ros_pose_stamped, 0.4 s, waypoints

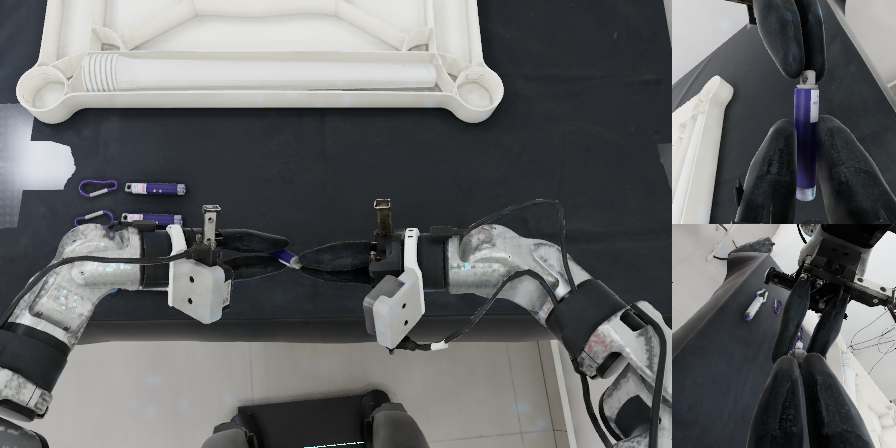R 271 -12 124, 13 96 -24, 63 10 77, 3. L 286 23 110, 3 -93 -37, -81 20 -55, 12. Camera 149 -8 719, 26 -5 -96, -11 -99 3
right_pose: {position: {x: 0.2712, y: -0.0123, z: 0.1245}, orientation: {x: -0.303, y: -0.726, z: -0.597, w: 0.157}}
right_gripper: {position: 0.0026}
left_pose: {position: {x: 0.2861, y: 0.0228, z: 0.1101}, orientation: {x: 0.386, y: -0.733, z: 0.503, w: 0.247}}
left_gripper: {position: 0.0117}

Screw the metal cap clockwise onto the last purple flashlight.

right_pose: {position: {x: 0.2673, y: -0.0102, z: 0.1264}, orientation: {x: -0.415, y: -0.609, z: -0.640, w: 0.218}}
right_gripper: {position: 0.0000}
left_pose: {position: {x: 0.2853, y: 0.0208, z: 0.1125}, orientation: {x: 0.376, y: -0.732, z: 0.510, w: 0.251}}
left_gripper: {position: 0.0000}
